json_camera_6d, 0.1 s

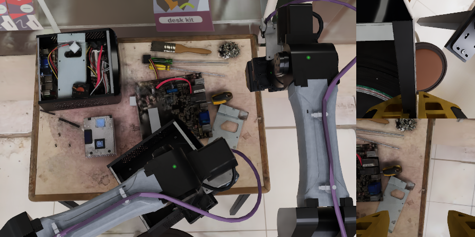R 187 -88 894, -5 -2 100, 99 -11 5, 50. L 36 171 887, 21 41 89, 55 71 -45, 3. Camera 1052, 0 -27 -96
{"right": {"position": [0.187, -0.088, 0.894], "rotation": [-0.113, -0.993, -0.021, 0.992, -0.114, 0.050], "gripper": 0.050}, "left": {"position": [0.036, 0.171, 0.887], "rotation": [0.811, -0.579, 0.077, 0.547, 0.707, -0.449], "gripper": 0.003}}

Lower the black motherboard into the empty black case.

{"right": {"position": [0.162, -0.079, 0.917], "rotation": [-0.107, -0.993, 0.059, 0.994, -0.105, 0.029], "gripper": 0.050}, "left": {"position": [0.004, 0.198, 0.895], "rotation": [0.866, -0.494, 0.076, 0.486, 0.796, -0.360], "gripper": 0.000}}
